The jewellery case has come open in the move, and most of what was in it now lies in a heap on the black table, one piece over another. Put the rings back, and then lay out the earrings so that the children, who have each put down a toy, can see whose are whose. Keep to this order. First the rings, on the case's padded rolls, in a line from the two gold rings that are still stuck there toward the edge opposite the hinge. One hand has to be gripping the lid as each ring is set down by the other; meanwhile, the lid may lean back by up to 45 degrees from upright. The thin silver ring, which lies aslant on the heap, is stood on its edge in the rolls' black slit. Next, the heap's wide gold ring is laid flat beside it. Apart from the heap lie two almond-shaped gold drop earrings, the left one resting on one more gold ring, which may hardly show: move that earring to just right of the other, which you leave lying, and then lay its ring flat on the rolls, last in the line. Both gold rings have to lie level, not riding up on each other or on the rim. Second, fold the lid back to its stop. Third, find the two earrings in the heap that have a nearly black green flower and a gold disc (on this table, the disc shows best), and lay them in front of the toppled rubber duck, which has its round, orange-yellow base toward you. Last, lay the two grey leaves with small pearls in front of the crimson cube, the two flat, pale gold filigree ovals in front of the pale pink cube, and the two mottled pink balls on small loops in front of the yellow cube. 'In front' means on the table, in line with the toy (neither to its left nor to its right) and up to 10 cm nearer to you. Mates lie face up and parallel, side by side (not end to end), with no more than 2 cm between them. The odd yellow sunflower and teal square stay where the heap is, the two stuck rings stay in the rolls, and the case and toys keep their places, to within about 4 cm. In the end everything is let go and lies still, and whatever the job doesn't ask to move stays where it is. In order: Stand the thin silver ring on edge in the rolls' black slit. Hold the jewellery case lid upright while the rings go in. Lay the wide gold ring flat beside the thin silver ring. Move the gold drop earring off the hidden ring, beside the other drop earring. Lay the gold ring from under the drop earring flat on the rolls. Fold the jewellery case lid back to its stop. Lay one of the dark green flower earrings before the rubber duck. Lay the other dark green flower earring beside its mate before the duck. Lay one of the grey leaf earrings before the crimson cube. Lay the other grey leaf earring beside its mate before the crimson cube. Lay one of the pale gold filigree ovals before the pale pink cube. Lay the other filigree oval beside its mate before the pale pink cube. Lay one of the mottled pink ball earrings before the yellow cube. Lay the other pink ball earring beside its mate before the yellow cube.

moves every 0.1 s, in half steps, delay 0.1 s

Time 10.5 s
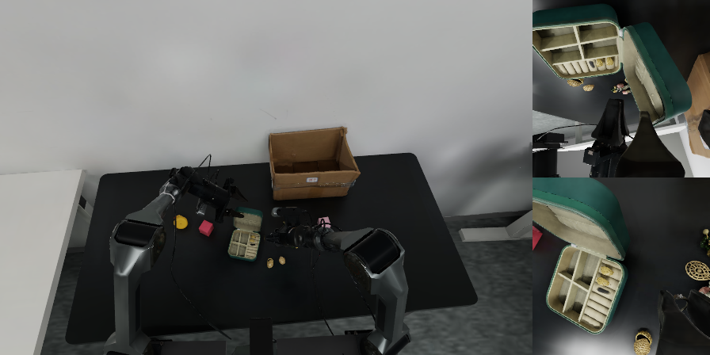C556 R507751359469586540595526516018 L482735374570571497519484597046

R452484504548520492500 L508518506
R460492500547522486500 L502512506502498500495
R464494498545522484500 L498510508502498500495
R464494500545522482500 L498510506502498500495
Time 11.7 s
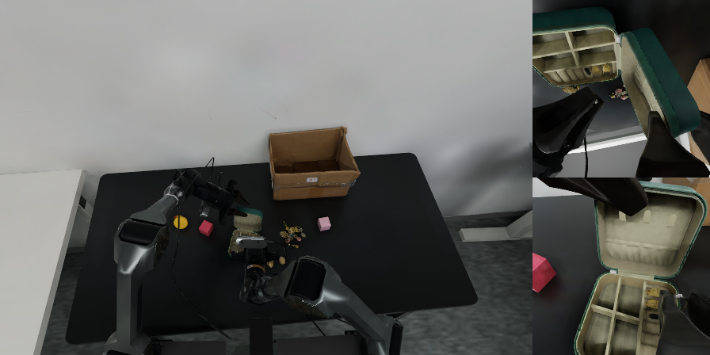C556 R490751356501551586600500499018 L483738375570571499519483597029

R484494503518518497500 L500498500500500500495
R484496501518520497500 L500498500500500500495
R488494501514516499500 L500498500500500500495
R494494502508510500500 L500498500500500500495
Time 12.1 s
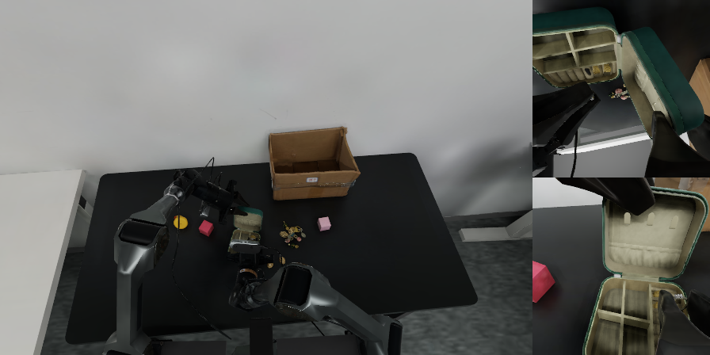C556 R487751356509543590600498491018 L483738375570571499519483597022

R498492504504504502500 L500498500500500500495
R498492504 L500498500500500500495
R498494504 L500498500500500500495
R498494504 L500498500500500500509
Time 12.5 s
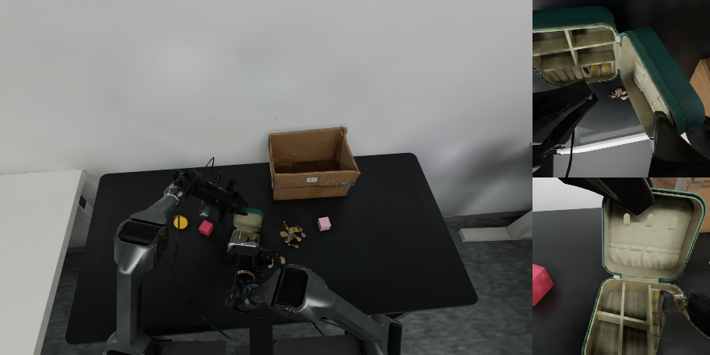C556 R487751356511541590599497489018 L483738375570571499519483597021

R498494504
R498494504
R498496502
hold
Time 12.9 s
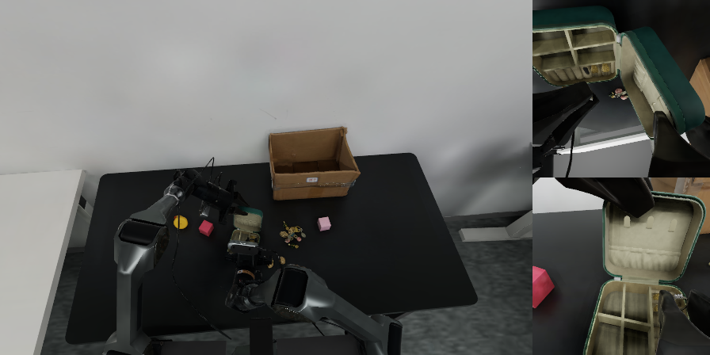C556 R487751356511541591599498489018 L483738375570571499519483597021

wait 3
R498508500500506504500
R496516500500508508500
R498520498498510510500
R500524496498508508500
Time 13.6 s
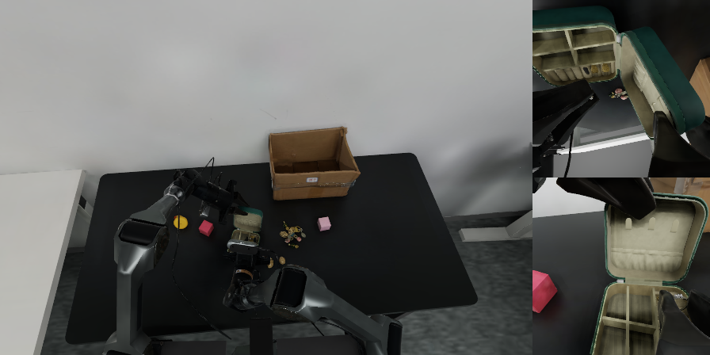C556 R486751357512541591599501486018 L483738375570571499519483597021

R500524496498506506500
R500524496
R500524496
R502518498
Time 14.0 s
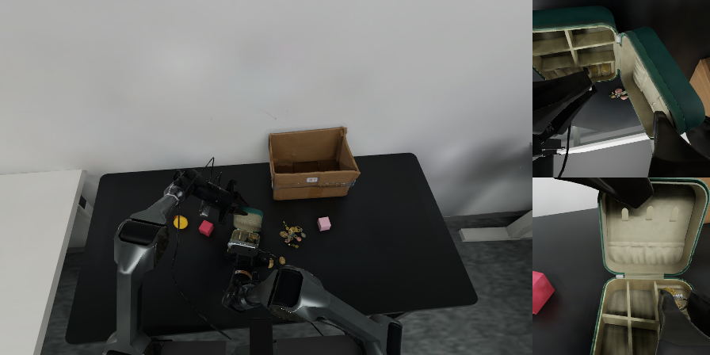C556 R486754357514541590598504483018 L483738375570571499519483597021

R500512498
R500508498
R500506498
R500506498
R500506498
R500506498
R500504498
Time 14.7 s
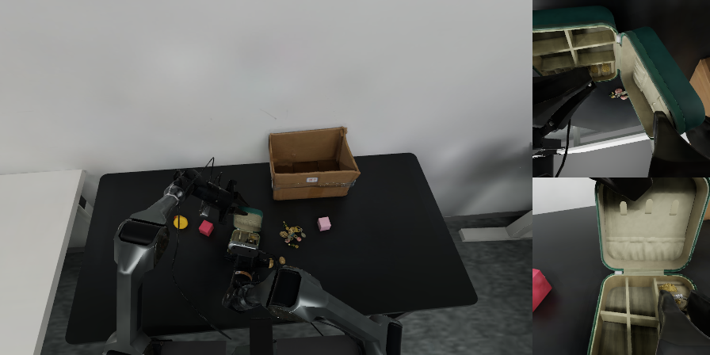C556 R486756356514542590598504482018 L483738375570571499519483597021

hold
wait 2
L500506494512506511500
L501512488523514519500
L501518484533518528500
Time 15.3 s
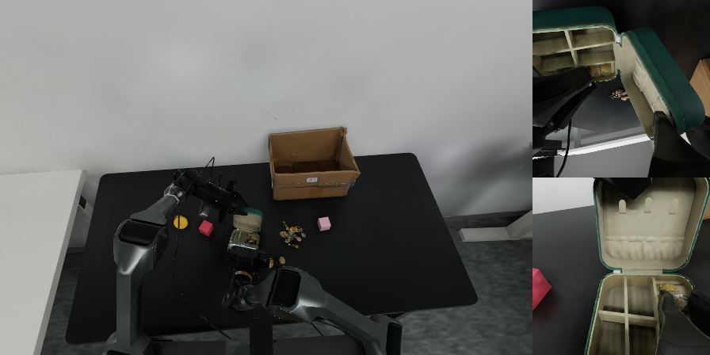C556 R486756356514542590598504482018 L483738375570572499519483597021

L501526484537522532500
L501530482537522532500
L501534478537524534500
L499540474534524536500
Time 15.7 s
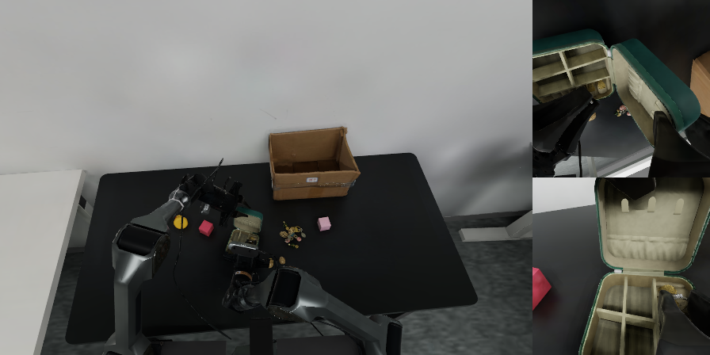C556 R486756356514542590598504482018 L483738374559580509531467589020

L497544470532526535500
L498548466530528537500
L496554462530528537500
L494558456528530539500
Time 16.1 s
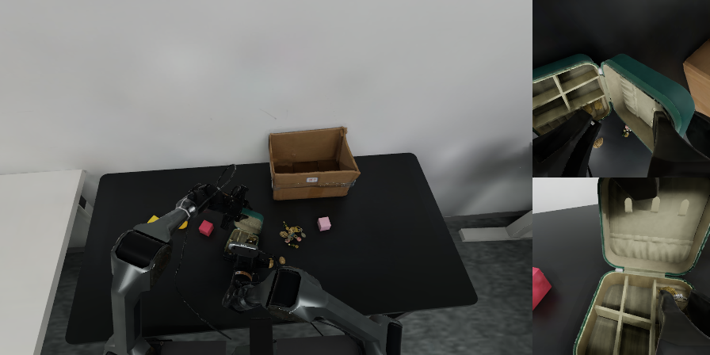C556 R486756356514542590598504483018 L484739374546585525547453575021

L492564452526530541500
L490570448522530543500
L488572445522530545500
L485578439520530547500
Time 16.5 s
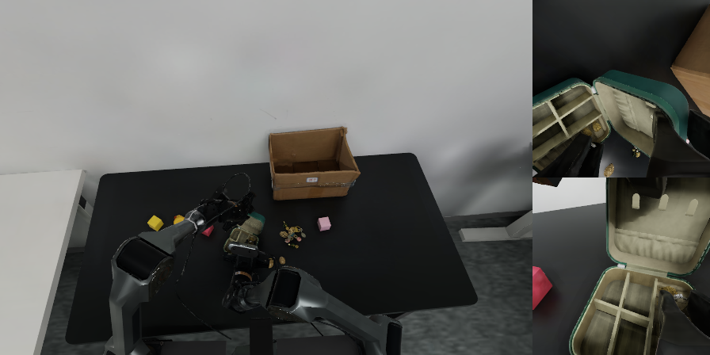C556 R486756356514542590598504483018 L486738374537584541559445559022

L481584435518530549500
L475586439502522540500
L467590442490514536500
L460592446483508531500
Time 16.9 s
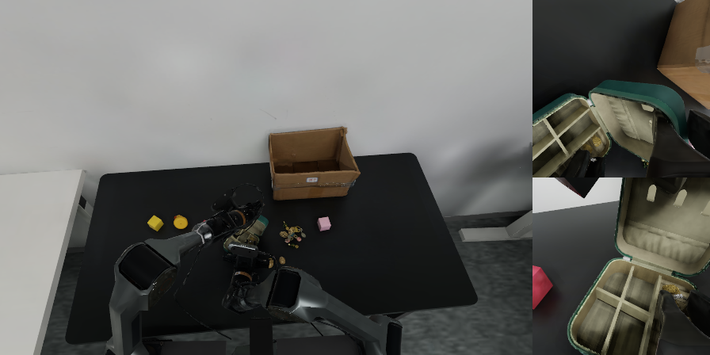C556 R486756356514542590598504483018 L489737373532577555572442539022

L458592446479506529500
L456592446479504529500
L456592446479504529500
L456592446479504527500
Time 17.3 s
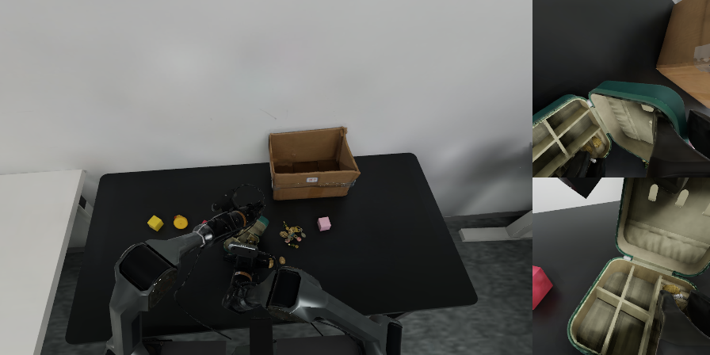C556 R486756356514542590598504483018 L489737373532577556573442537022

L456594446477504527500
L456592448477504527509
R502494494500496498500 L456594448479504529500
R504488490 L456594448479504529500
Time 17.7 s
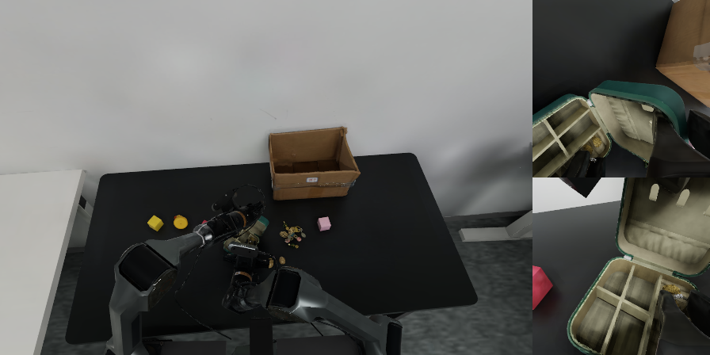C556 R486756356514542590598504483018 L489737372532576556573442536022

R505484488500494498500 L456594448477502527500
R496482492502494500500 L456594448477502527500
R492482490502492500500 L456594448479504529514
R494482490502490500500 L456594448477502527500
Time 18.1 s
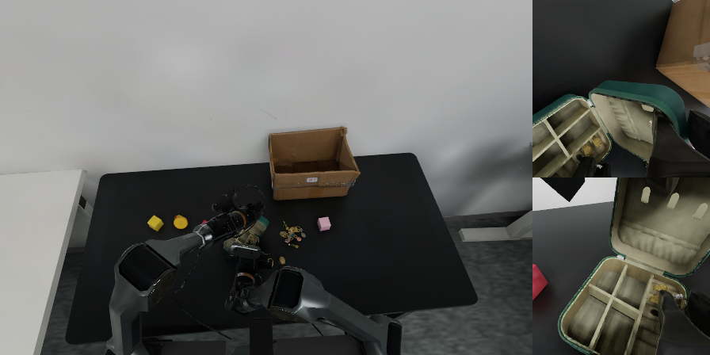C556 R488755355513542590599502484018 L489737372532577556574443536026

R495480488502490500500 L460590450479502525495
R495480486502490500500 L464586452479502523495
R492484490502492500500 L464588452479502523500
R492488494502494500500 L462590452479502525500
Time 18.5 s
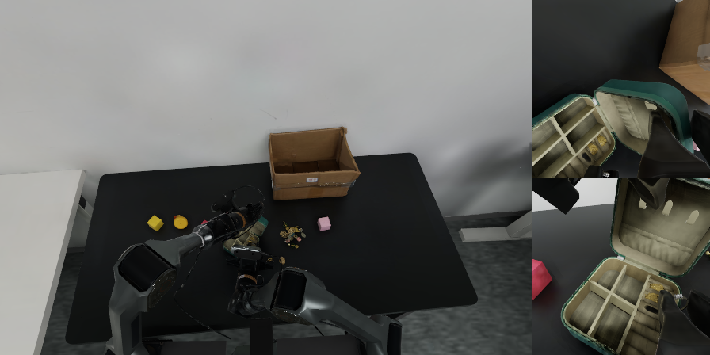C556 R488753353510542590599501488018 L488737372531577555574444536030

R492492498 L464588454479502523500
R492492498 L464588454479502523500
R492492498 L464588452479502523500
R492492498 L464588452479502523505
R494492500 L464588454479502523505
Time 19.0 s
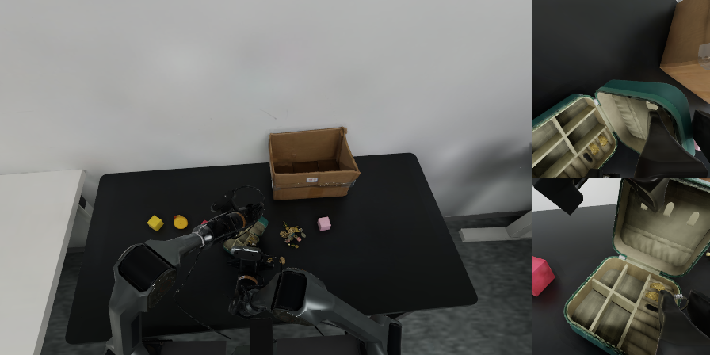C556 R488753353509541591599501489018 L488737372531577555575444536031

R496494500 L466588454479502523500
L466586454479502521500
L466586454479502521500
L466586454479502521500
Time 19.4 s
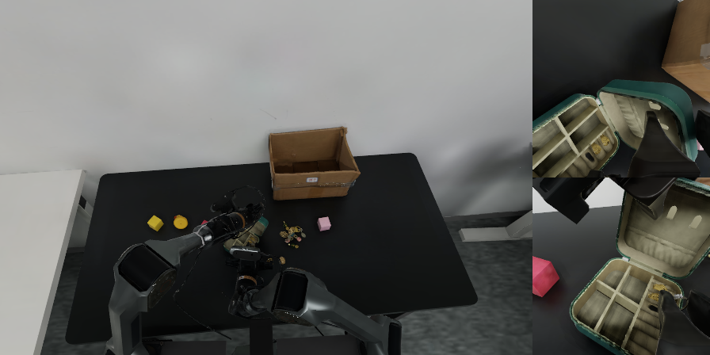C556 R487752352508541591600501490018 L488738371530578555575445536036

L468586455479502521507
L468586455479502523507
L468584457479502521500
L468582457481502521500
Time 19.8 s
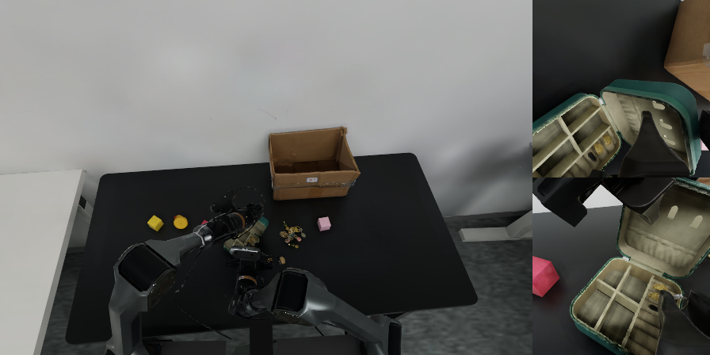C556 R487752352508541591600501490018 L488738371530578555575446537043

L470582457481502521500
L470582457481500521500
L470582457481502521507
L470582457481502521507
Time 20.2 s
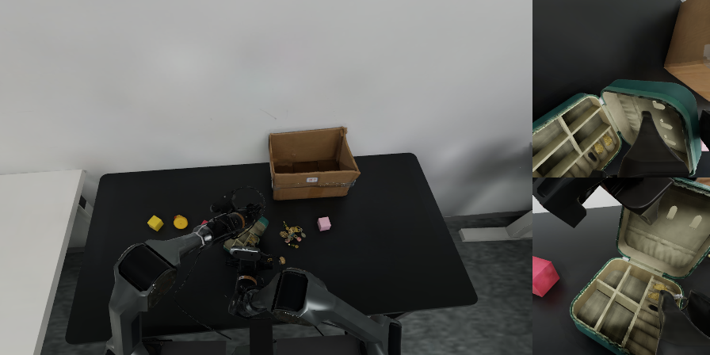C556 R487752352508541591600501490018 L487738371529578555575446537045

L472580457481502519500
L474578457481502519500
L474578457481502519500
L474578457481502519500
L474578457481504519500
L474578457481504519500
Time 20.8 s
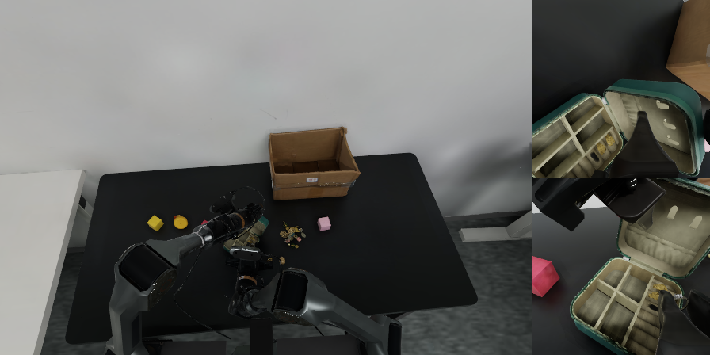C556 R487752352508541591600501490018 L487739371529579554575446538050

L474578457481504519500
L472578459481502519500
L472578459481502519500
L472578459481502519500
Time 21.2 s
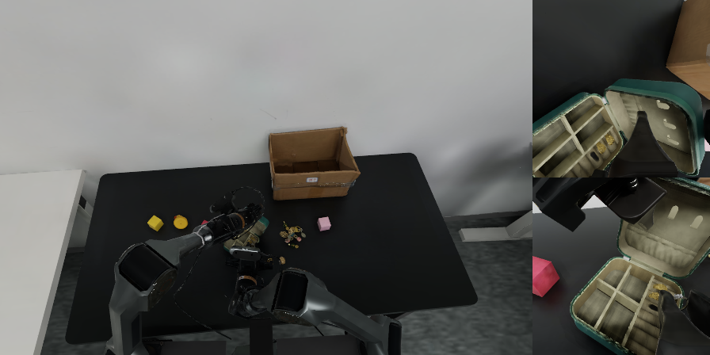C556 R487752352508541591600501490018 L487739371529579554575446537050

L472578459481502519500
L472578459481504519500
L472578459481504521500
L472578459483504521500
L472578459483502519500
L472578459481502519500
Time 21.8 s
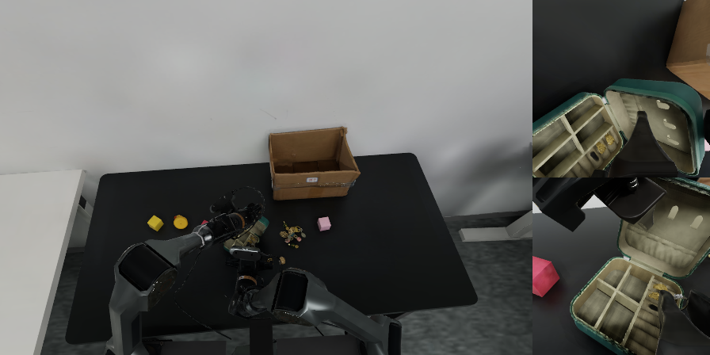C556 R487752352508541591600501490018 L487739371529579554575446537050

L474578457481502519500
L474578457481504519500
L474578459481502519500
L474578457481504519500
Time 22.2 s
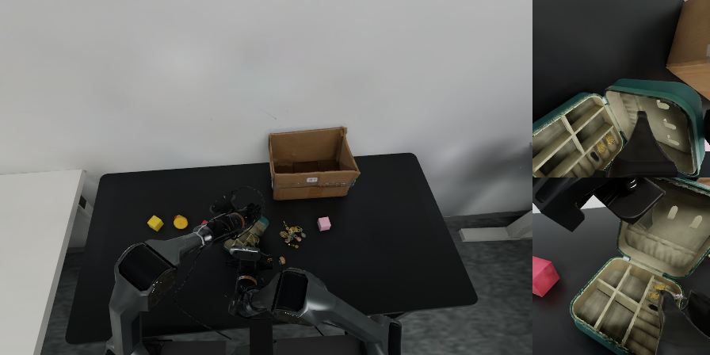C556 R487752352508541591600501490018 L487739371529579554575446538050

L472570465483502517500
L469564473483502513500
L469556479486500509500
L469552483486500507500
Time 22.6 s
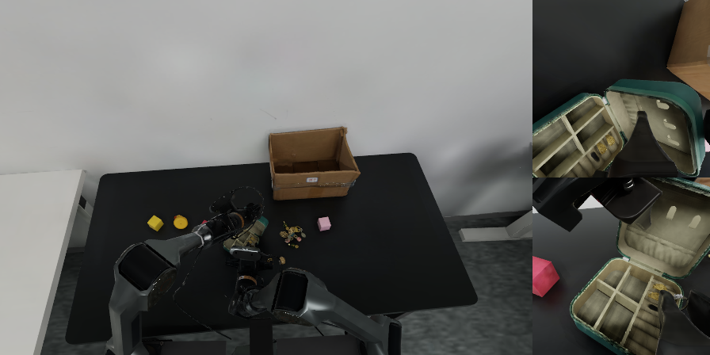C556 R487752352508541591600501490018 L486739371529579554575446538050

L475544485488500503500
L480538489490502502500
L484528493492500500500
L482522499494500498500
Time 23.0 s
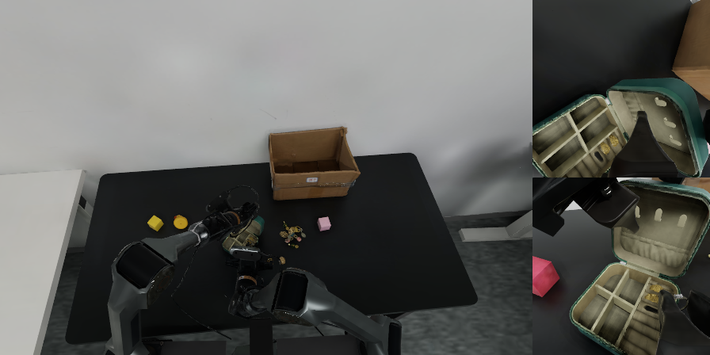C556 R487752352508541591600501490018 L484740372530580552574446540051

L484524497494500498500
L486524497
L488524495
L488524495
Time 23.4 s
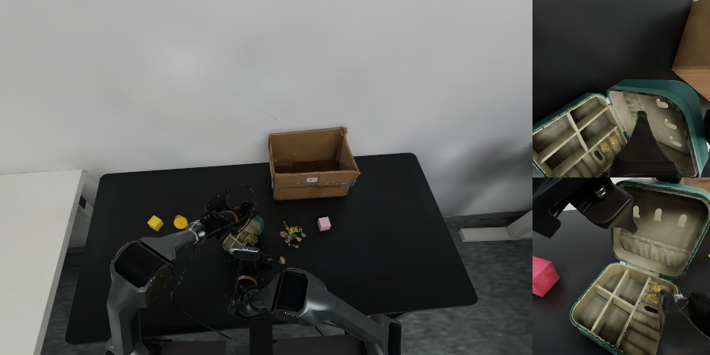C556 R487752352508541591600501490018 L484740372532580551573445541051

L488524495
L488524495
L488522495496498504500
L490520494496498504500
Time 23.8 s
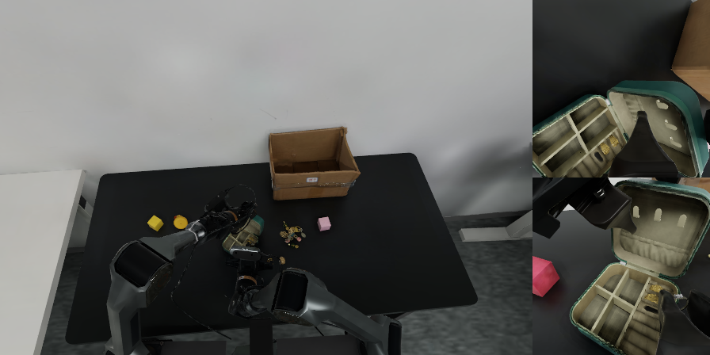C556 R487752352508541591600501490018 L483740372533579551573444540051

L490520494494498504500
L492518492494500504500
L492516492496500504500
L494514494
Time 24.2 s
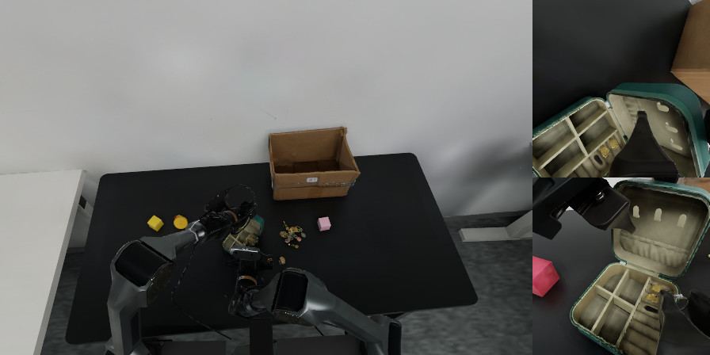C556 R487752352508541591600501490018 L483740373533579552572444540051

L494514494
L494514492496500504500
L494512492496500504500
L494512492494500504500
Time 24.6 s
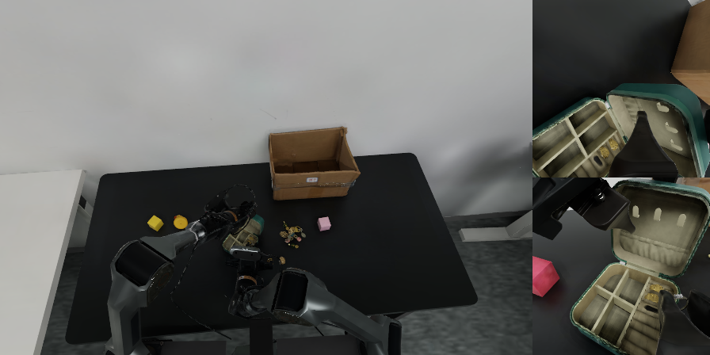C556 R487752352508541591600501490018 L483740373532579553572443540051

L494514492494500504500
L494514492496502504500
L494512492496502504500
L494512492494500504500
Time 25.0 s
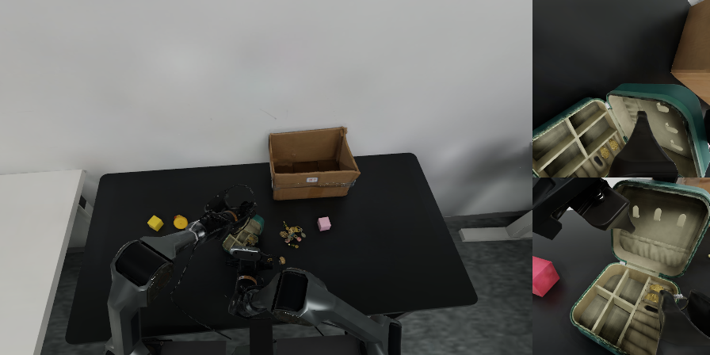C556 R487752352508541591600501490018 L483740373533579553572443540051

L494512492494500504500
L494512492494500504500
L494510492484492503500
L494506494472486501500
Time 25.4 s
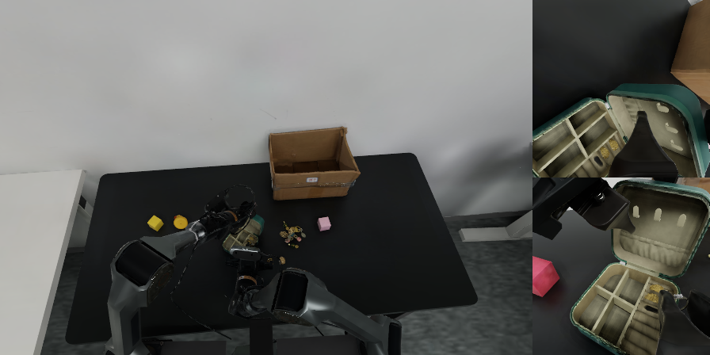C556 R487752352508541591600501490018 L483740373533579553572443540051

L494502494462480500500
L496498494456478498500
L498494496456480498500
L500488498458480496500
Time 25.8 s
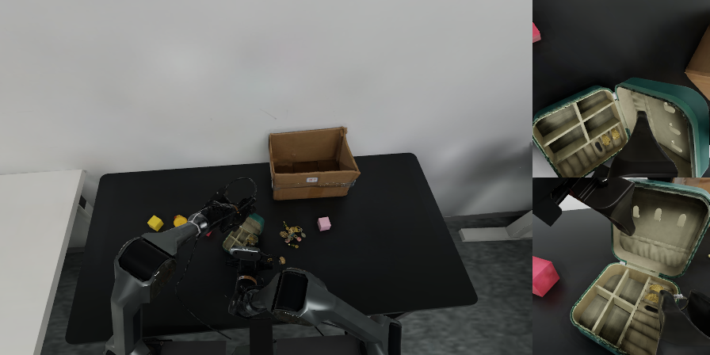C556 R487752352508541591600501490018 L483741373528586542568451554051

L504482500460480494500
L510474502462480490500
L516464509466480488500
L519458513468482489500
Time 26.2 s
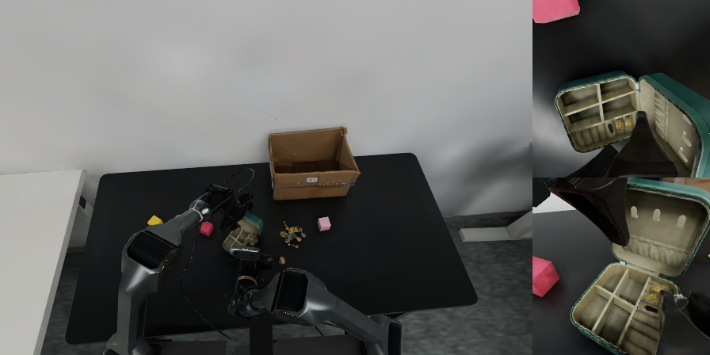C556 R487752352508541591600501490018 L480744370524595519562470573051

L523456517470482489495
L525456519472480489495
L523460515484486491500
L519462513496492492500
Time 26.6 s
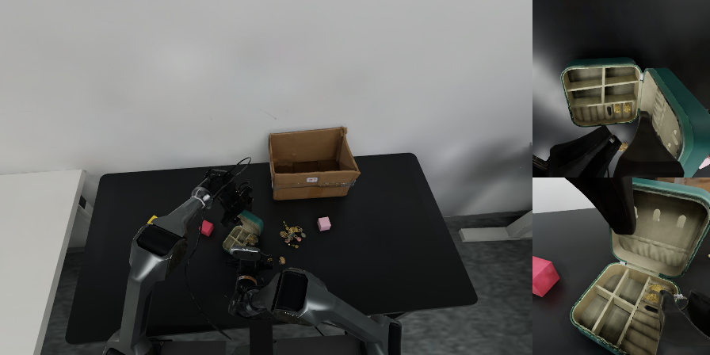C556 R487752352508541591600501490018 L481743371525597499552487585047

L519464515504496492500
L519464517508498492500
L519462517510498494500
L519462517510498494500
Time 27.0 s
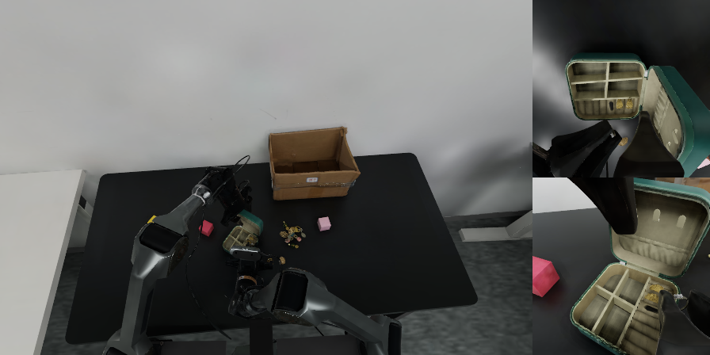C556 R487752352508541591600501490018 L481743371526596495550491586047

L517468515510498494500
L512474509508500496500
L510482504506500496500
L508490502
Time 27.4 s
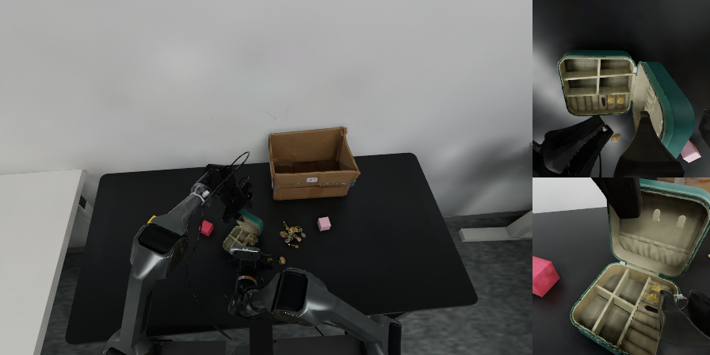C556 R487752352508541591600501490018 L482740373528596498549488587047

L506496500
hold
hold
hold
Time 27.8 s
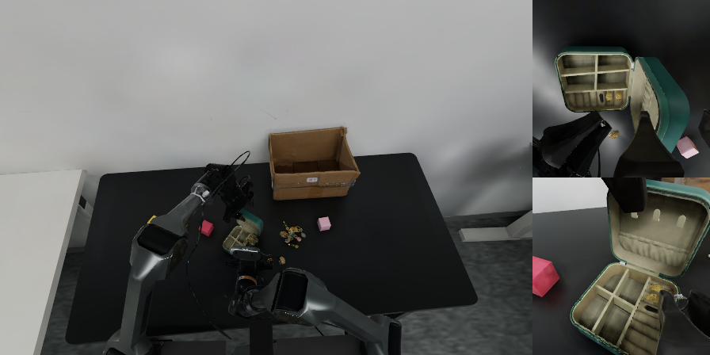C556 R487752352508541591600501490018 L483738373528596499549486586047

hold
hold
hold
hold
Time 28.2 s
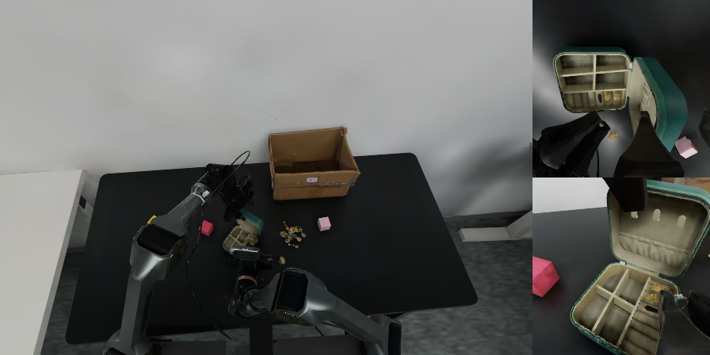C556 R487752352508541591600501490018 L483738373529596500549486586047

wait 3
L500502502500506504500
L500506502502510506500
L500506500502510506495
L496510500500506506495
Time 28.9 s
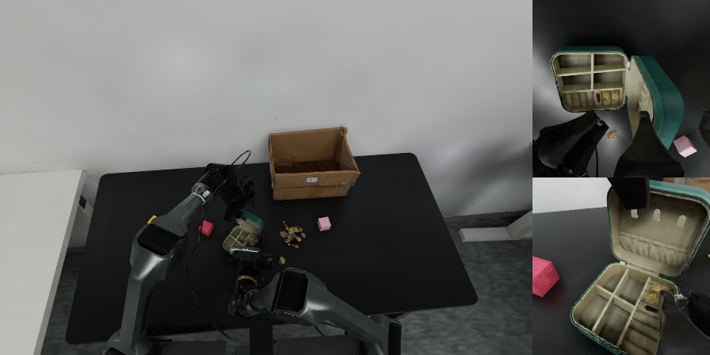C556 R487752352508541591600501490018 L484738373529596501549485586045

L496510500500504504495
L494508500500504504495
L494508500500504504495
L494508500498504504495
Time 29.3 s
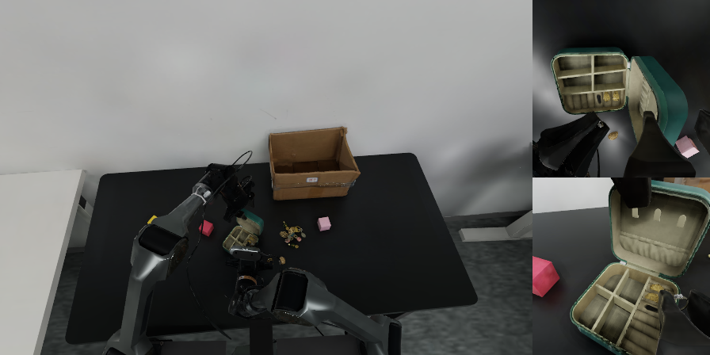C556 R487752352508541591600501490018 L484738373528596501551485585038

L496508500498502502495
L498506500498502502495
L498502500500500500495
L498500500500500500495
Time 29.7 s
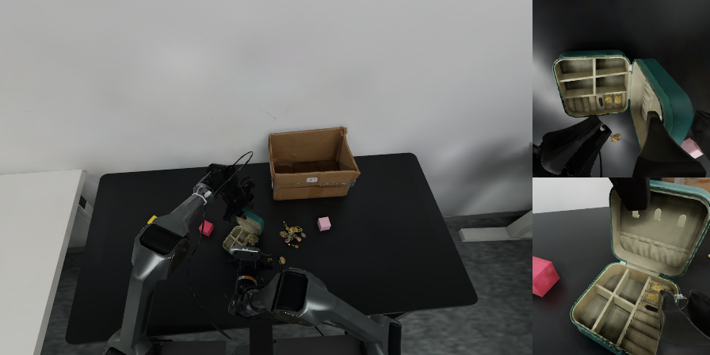C556 R487752352508541591600501490018 L483739373527596500552486584031

L498500500500500500495
L498498500500500500495
L498500500500500500495
L500500500500500500495
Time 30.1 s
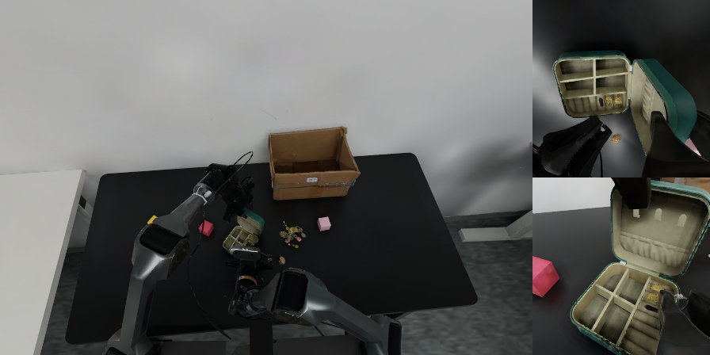C556 R487752352508541591600501490018 L483739373527596500552486584025

L500500500500500500495
L498500500500500500495
L500500500500500500495
L500500500500500500495
